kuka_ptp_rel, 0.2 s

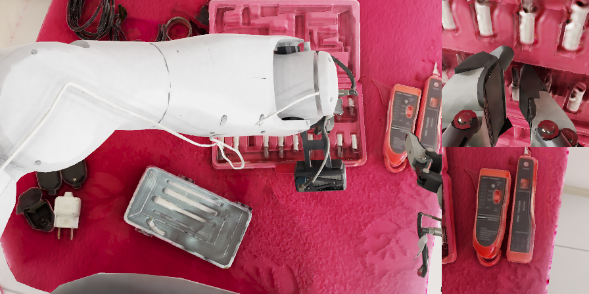R joints -90 -80 92 -127 -77 -4 64, 450 -230 163, 80 15 -59, 18 -98 0, 121. L joints -6 -95 41 -60 86 -36 6, 471 -55 21, 18 -21 -96, -30 92 -26, 3. Camera 197 8 956, 19 6 -98, 29 -96 0

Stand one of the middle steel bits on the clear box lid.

L: PTP_REL {A1 -0.75, A2 0.29, A3 -0.29, A4 -0.74, A5 -0.24, A6 -0.35, A7 -0.04}
L: GRIP(0.0)
